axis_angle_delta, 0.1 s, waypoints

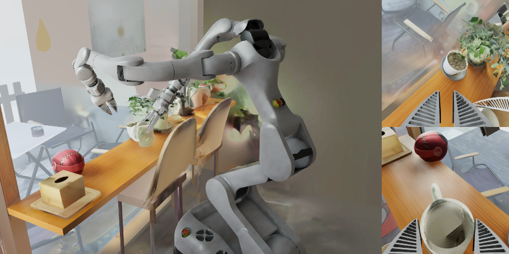R 468 253 141, 15 62 -77, 96 -28 -4, 94. L 580 373 234, 33 -55 -77, -39 -82 42, 22. Base. Camera -888 1122 728, 70 -62 -34, -66 -75 0

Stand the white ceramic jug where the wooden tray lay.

right position: 0.6 0.3 -1.9; rotation: -0.24 -0.70 -0.67 2.6; gripper: 5.4
left position: 0.0 -0.1 0.0; rotation: 0.09 0.99 -0.07 0.3; gripper: 2.4
base: 0.0 0.0 0.0
